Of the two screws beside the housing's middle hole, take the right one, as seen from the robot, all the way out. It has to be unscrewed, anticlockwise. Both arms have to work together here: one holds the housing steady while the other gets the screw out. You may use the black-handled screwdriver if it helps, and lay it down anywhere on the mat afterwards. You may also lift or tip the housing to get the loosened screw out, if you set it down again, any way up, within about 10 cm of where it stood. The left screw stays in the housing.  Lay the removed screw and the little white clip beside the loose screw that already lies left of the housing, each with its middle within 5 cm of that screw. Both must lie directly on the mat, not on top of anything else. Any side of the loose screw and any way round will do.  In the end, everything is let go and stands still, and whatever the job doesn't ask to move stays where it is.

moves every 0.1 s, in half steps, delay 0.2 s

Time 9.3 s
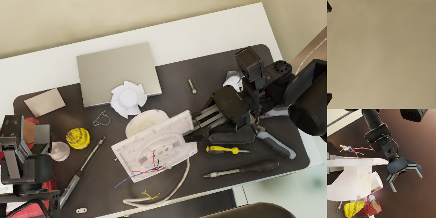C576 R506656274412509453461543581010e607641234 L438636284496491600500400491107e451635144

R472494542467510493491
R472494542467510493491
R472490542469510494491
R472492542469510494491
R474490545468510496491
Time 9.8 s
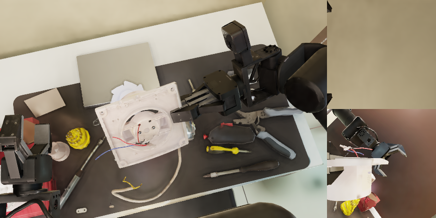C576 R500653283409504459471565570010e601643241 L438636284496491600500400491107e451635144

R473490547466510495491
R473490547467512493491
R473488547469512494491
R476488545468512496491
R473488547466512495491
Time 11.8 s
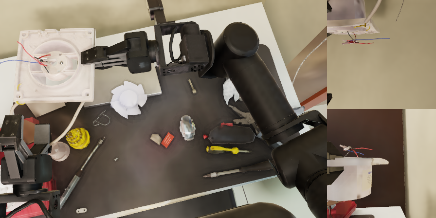C576 R456650311401501487501600497010e560648261 L438636284496491600500400491107e451635144

R496468499e514494510
R502494501e516494508
R502492501
R500488500
R501488502
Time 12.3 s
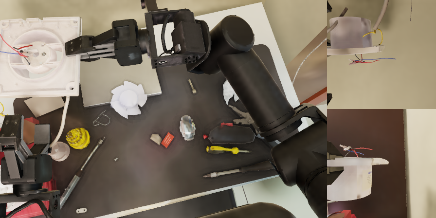C576 R452637310401501486502600497010e560647263 L438636284496491600500400491107e451635144

R502492501
R502494501
hold
hold
hold
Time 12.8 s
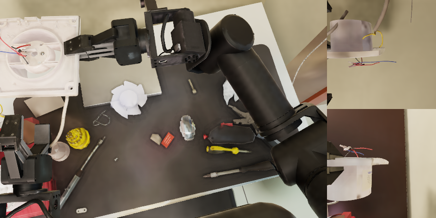C576 R452636309401500486500600497010e559647263 L438636284496491600500400491107e451635144

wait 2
R500502485
R501504473
R500506469
R501506482e536498503
R502504484e543492511
R501508482
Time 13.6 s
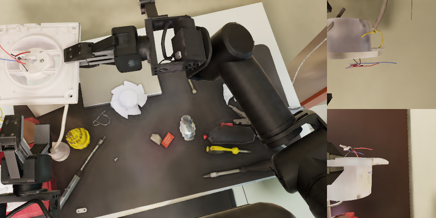C576 R452636306401499487499600497010e561649260 L438636284496491600500400491107e451635144

R498504477
R499504481
R501506482e525496500
R501506482e528494503
R500506485
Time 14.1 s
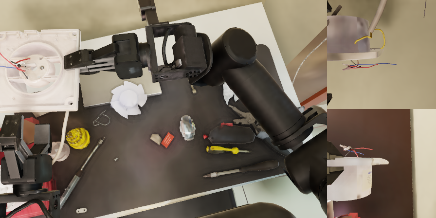C576 R453636302401499487500600497010e567648260 L438636284496491600500400491107e451635144

R498502493
R499502498
hold
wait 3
L500500500500500500460
L500500500500500500460
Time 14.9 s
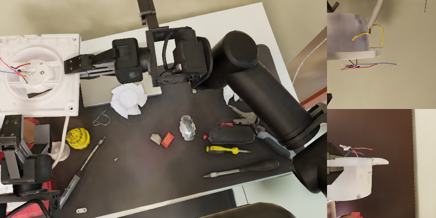C576 R453636300401500486500600497010e570648260 L438636284496491600500400491107e451635144

L500500500500500500460
L500500500500500500460
L500500500500500500460
L500500500500500500460
L500500500500500500463
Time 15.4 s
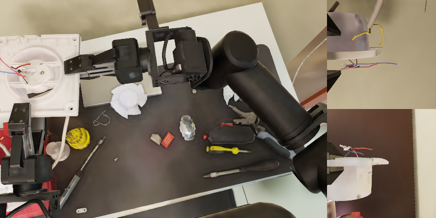C576 R453637300401500486500600497010e570648260 L438636284496491600500400491054e451635144

L500500500500500500477
L500500500500500500491
L500500500500500500491
L500500500500500500491
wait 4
R500500500500500500523
R500500500500500500523
R500500500500500500518
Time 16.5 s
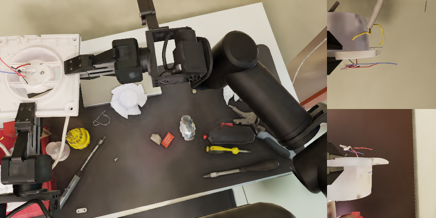C576 R453637300401500486500600497011e570648260 L438636284496492600500400492011e451635144

R500502500500500500505
hold
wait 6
R524500502
R548500506
R577520499521496497500
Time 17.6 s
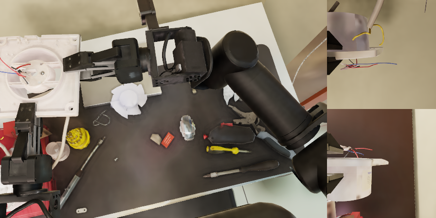C576 R453637300401500486500600497031e571647260 L438636284496492600500400492011e451635144

R589538484540490496500
R579550475551488493500
R562552469556486492500
R555548465555484494496
R555550465555484494500
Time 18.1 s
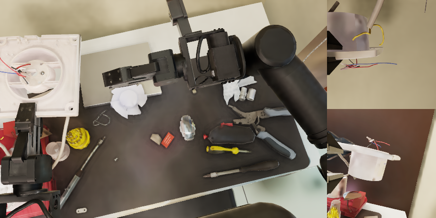C576 R471645296403508479502596527031e583645258 L438636284496492600500400492011e451635144

R556552461558484492495
R554552458558484492500
R547556448555484494500
R540558442553482493500
R503556416548484492500
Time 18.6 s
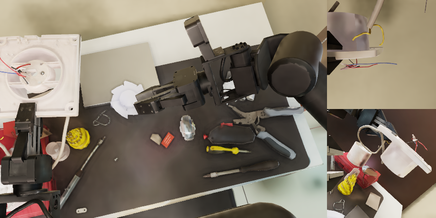C576 R484659288407527476501568573026e597642252 L438636284496492600500400492011e451635144

R470554399543486493500
R450546384536484497500
R446544389534486496500
R440542389532488498500e474530466
R438540389532488498500e467534467
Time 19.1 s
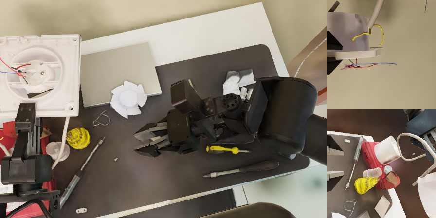C576 R482672271412542480495535594026e605640244 L438636284496492600500400492011e451635144

R438540389530488497500
R435540392529488499500
R422546410519490499500
R413554428509494498500
R424546458
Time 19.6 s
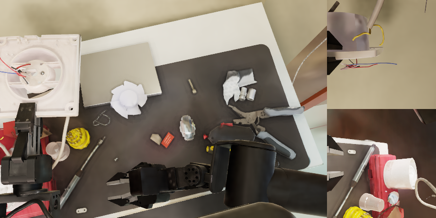C576 R465685244415551487486503599026e595648237 L438636284496492600500400492011e451635144

R443536473
R463522490
R477512492
R490504497
hold
